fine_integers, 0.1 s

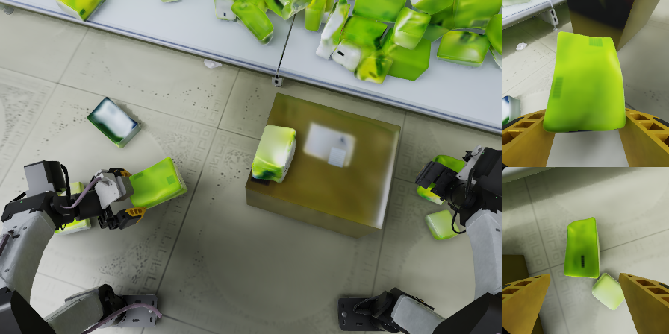R 285 -468 107, 41 -27 -87, -55 -84 0, 94. L 256 261 116, 37 -71 -59, -90 -44 -4, 70. Camera 64 -10 891, 32 1 -95, 1 -100 0
28517,-46797,10704,27838,-8329,7224,9400,25588,26055,11634,20788,-13198,10798,6975

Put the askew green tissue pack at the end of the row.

28529,-46792,10725,27836,-8329,7220,9400,24886,23998,15531,20875,-12180,11105,2959
